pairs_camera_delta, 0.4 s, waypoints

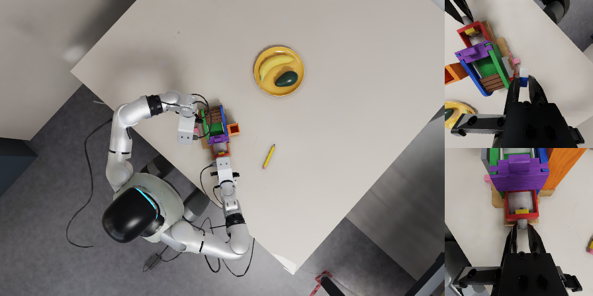R 2 50 1285, -11 -67 73, 99 -16 1, 18. L -119 -90 1202, -6 27 96, -98 -19 -1, 16. Camera 1327, 0 -4 -100

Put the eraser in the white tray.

R: position x=+0 y=+0 z=+0 rotation rx=+0.0 ry=+0.0 rz=-0.1 grip=-18 | L: position x=+58 y=+10 z=-18 rotation rx=+0.5 ry=+0.7 rz=-12.6 grip=-16
